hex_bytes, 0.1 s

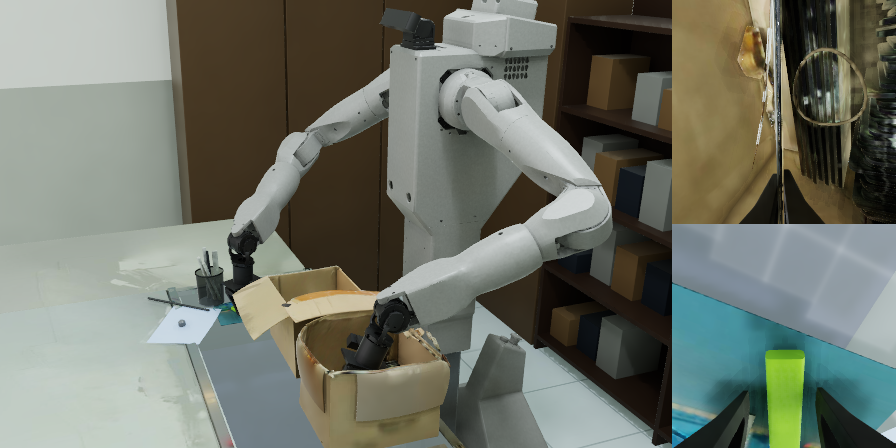R -264 954 1897, 0 100 0, -73 0 -68, 41. L 28 870 1318, -40 91 -9, 90 41 17, 4. Camera 974, 0 34 94, 100 0 0

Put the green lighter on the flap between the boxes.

800800800800800800932800800800800800800FFF
